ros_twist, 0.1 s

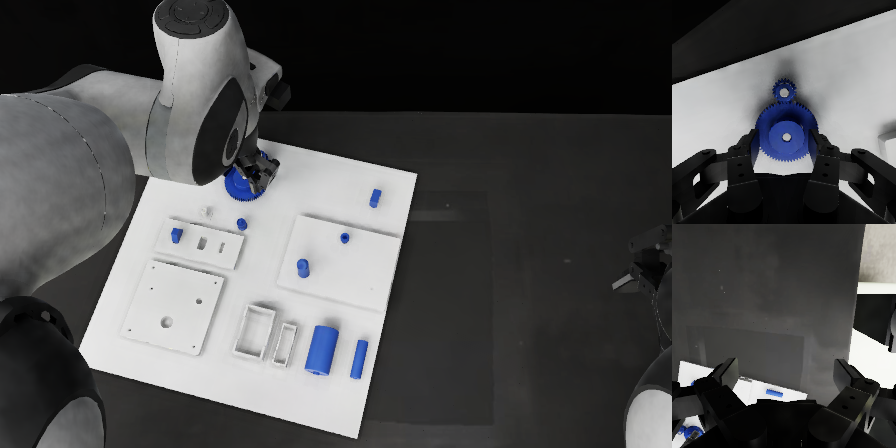R 336 -252 316, 3 0 -100, -100 0 -3, 85. L 636 129 38, -1 0 -100, -54 -84 0, 45. Camera 236 -2 822, 38 -1 -93, -1 -100 0

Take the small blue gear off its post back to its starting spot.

right_twist: {linear: {x: 0.000, y: 0.000, z: 0.000}, angular: {x: 0.00, y: 0.00, z: 0.00}}
right_gripper: {position: 0.085}
left_twist: {linear: {x: 0.078, y: -0.039, z: -0.006}, angular: {x: 0.01, y: 0.00, z: -0.07}}
left_gripper: {position: 0.045}
